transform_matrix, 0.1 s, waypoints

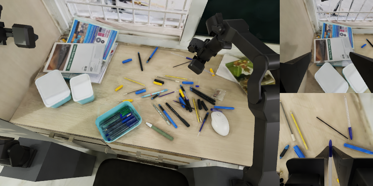R 511 -246 53, 16 24 -96, 90 -44 4, 5. L 355 399 276, 74 2 -67, 0 -100 -2, 86. Camera 15 -43 600, 48 6 -88, 13 -99 0
right matrix: 0.417 0.895 0.159 0.511 0.863 -0.444 0.239 -0.246 0.285 0.037 -0.958 0.053; gripper: 0.005
left matrix: 0.671 0.004 0.741 0.355 -0.014 -1.000 0.018 0.399 0.741 -0.023 -0.671 0.276; gripper: 0.086

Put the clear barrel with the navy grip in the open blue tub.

right matrix: 0.422 0.892 0.161 0.511 0.861 -0.450 0.238 -0.246 0.285 0.038 -0.958 0.054; gripper: 0.000
left matrix: 0.670 0.004 0.742 0.355 -0.014 -1.000 0.018 0.399 0.742 -0.022 -0.670 0.276
